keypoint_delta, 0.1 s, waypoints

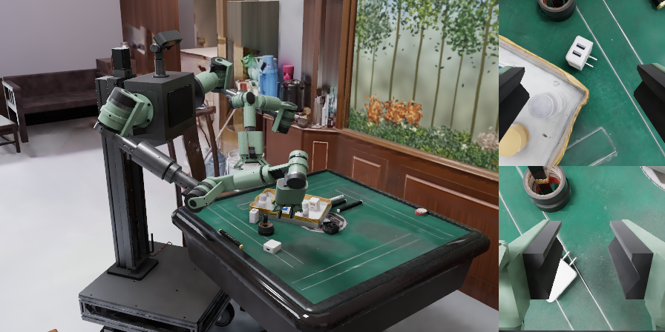R 127 738 1524, -6 83 56, 100 3 6, 32. L 11 704 1767, 4 91 -42, -100 0 -9, 68. Camera 866, 0 34 94, 100 0 0

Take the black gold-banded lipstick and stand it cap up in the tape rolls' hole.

done
